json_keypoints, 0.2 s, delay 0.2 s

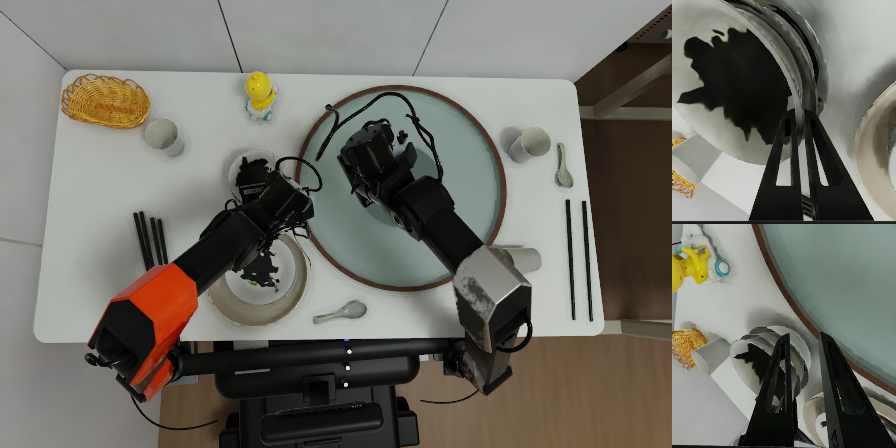R 382 -48 137, 48 33 -81, -66 -47 -58, 15. L 326 121 78, 47 10 -88, -87 -15 -48, 6. Camera 150 7 853, 17 -5 -98, -1 -100 5
{"right": {"points": [324.3, -88.6, 234.4, 393.4, -40.2, 147.3, 370.0, -56.7, 126.7]}, "left": {"points": [270.0, 109.1, 183.4, 315.0, 119.0, 71.9, 337.1, 122.9, 84.1]}}

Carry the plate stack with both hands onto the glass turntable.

{"right": {"points": [324.2, -88.6, 234.3, 393.3, -40.5, 147.1, 370.0, -56.8, 126.6]}, "left": {"points": [270.2, 109.0, 182.6, 308.9, 117.7, 67.5, 344.0, 123.9, 87.0]}}
